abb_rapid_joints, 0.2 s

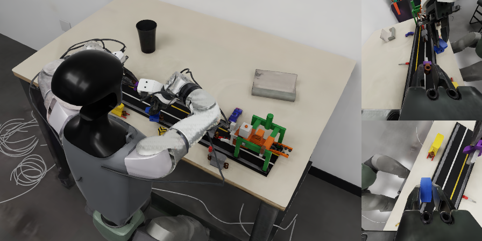R joints -90 -24 86 20 46 16 51, 278 82 77, -14 54 -83, 89 43 13, 22. L joints -58 72 -68 39 -59 -28 -79, 315 184 118, 19 -82 -54, -97 -7 -24, 15. Camera -354 -464 923, 56 39 -73, 57 -82 0
T_ROB_R: MoveAbsJ [-89.9,-23.5,86.1,20.1,46.5,16.2,50.6], vmax, fine, tool0;
T_ROB_R: g_MoveTo 21.8;
T_ROB_L: MoveAbsJ [-57.7,71.8,-68.3,39.1,-59.3,-28.4,-78.6], vmax, fine, tool0;
T_ROB_L: g_MoveTo 15.5;

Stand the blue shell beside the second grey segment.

T_ROB_R: MoveAbsJ [-87.0,-36.1,82.5,4.9,48.7,16.1,39.4], vmax, fine, tool0;
T_ROB_R: g_MoveTo 0.0;
T_ROB_L: MoveAbsJ [-55.2,72.8,-68.2,37.0,-58.6,-32.7,-75.7], vmax, fine, tool0;
T_ROB_L: g_MoveTo 0.0;
